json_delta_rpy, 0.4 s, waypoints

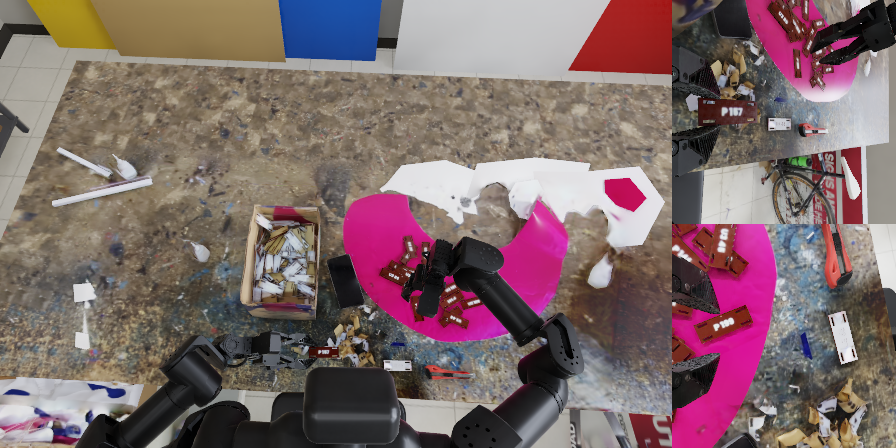R 381 -207 74, -19 5 -98, 23 97 1, 43. L 215 83 131, 7 -80 -60, -100 -7 -2, 28. Camera 75 15 1280, 41 2 -91, 5 -100 0

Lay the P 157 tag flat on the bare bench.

{"right": {"position": {"x": 16.0, "y": -17.1, "z": -20.7}, "rotation": {"roll": -1.2, "pitch": -3.5, "yaw": 21.7}, "grip": 0.47}, "left": {"position": {"x": -19.4, "y": 201.4, "z": -49.4}, "rotation": {"roll": -0.6, "pitch": 1.6, "yaw": 18.2}, "grip": 0.15}}
